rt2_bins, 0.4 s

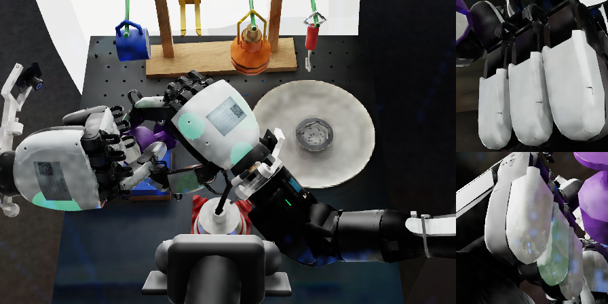R 372 113 208, 0 92 -39, -74 -26 -62, 43, tips 21 102 77, 25 36 85, 22 75 6, 41 72 -3, 58 70 -12. L 370 121 216, 35 -60 -72, -36 -79 49, 57, tips 26 -112 80, 29 -33 88, 13 -78 8, 31 -76 -3, 47 -74 -13. Camera 3 0 859, 48 1 -87, 0 -100 -1

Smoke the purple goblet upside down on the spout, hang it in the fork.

0 128 128 128 128 128 128 175 128 128 128 128 128 128 128 128 128 128 128 128 128 128 128 126 132 133 127 127 128 80 128 128 128 128 128 128 128 128 128 128 128 128 128 128 128
